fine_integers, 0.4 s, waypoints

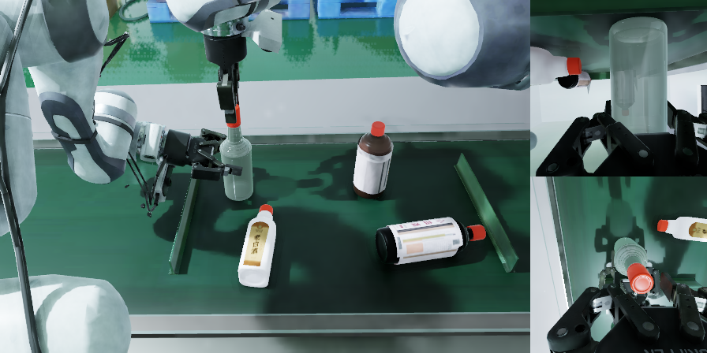R 562 141 228, 0 0 -100, -100 1 0, 57. L 566 136 96, 0 -96 -27, 100 -1 3, 66. Camera -186 38 702, 75 4 -66, 3 -100 -4
56194,14085,22843,22100,-22253,16,5657,56595,13592,9631,14221,13820,-10498,6602

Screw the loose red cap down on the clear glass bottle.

56257,14131,22887,22259,-22296,-154,1610,56520,13755,8433,14187,14209,-10504,2545
